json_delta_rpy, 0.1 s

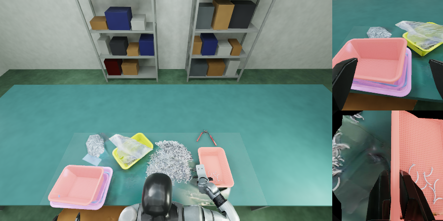R 258 -250 81, 68 -17 -71, 6 -96 29, 9. L -27 396 319, 95 16 -28, 14 -99 -6, 82. Camera -75 -26 1082, 66 3 -75, 4 -100 0

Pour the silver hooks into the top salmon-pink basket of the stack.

{"right": {"position": {"x": 0.5, "y": -0.4, "z": 1.7}, "grip": 0.00}}
